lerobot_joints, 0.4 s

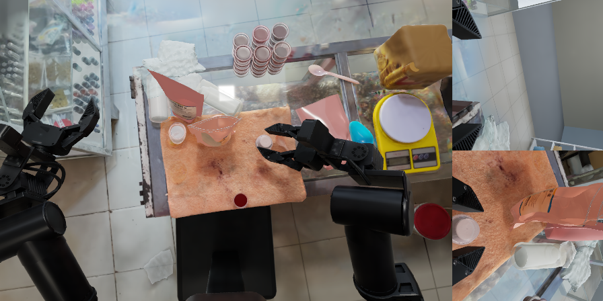R joints 12 -20 3 -137 29 47 78, 351 -123 65, 30 64 -71, 91 -42 0, 47. L joints 15 8 27 -126 6 34 -37, 477 349 126, 93 -23 -30, -24 -97 0, 103. Camera 243 -9 717, 13 -1 -99, -3 -100 1
{"right_j1.pos": 11.9, "right_j2.pos": -20.0, "right_j3.pos": 3.4, "right_j4.pos": -136.6, "right_j5.pos": 28.7, "right_j6.pos": 47.3, "right_j7.pos": 77.9, "right_grip.pos": 45, "left_j1.pos": 14.5, "left_j2.pos": 7.8, "left_j3.pos": 27.4, "left_j4.pos": -126.2, "left_j5.pos": 6.1, "left_j6.pos": 33.7, "left_j7.pos": -36.8, "left_grip.pos": 100}

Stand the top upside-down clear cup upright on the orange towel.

{"right_j1.pos": 12.2, "right_j2.pos": -20.7, "right_j3.pos": 3.7, "right_j4.pos": -135.6, "right_j5.pos": 27.3, "right_j6.pos": 46.8, "right_j7.pos": 76.4, "right_grip.pos": 31, "left_j1.pos": 14.5, "left_j2.pos": 7.8, "left_j3.pos": 27.4, "left_j4.pos": -126.2, "left_j5.pos": 6.1, "left_j6.pos": 33.7, "left_j7.pos": -36.8, "left_grip.pos": 100}
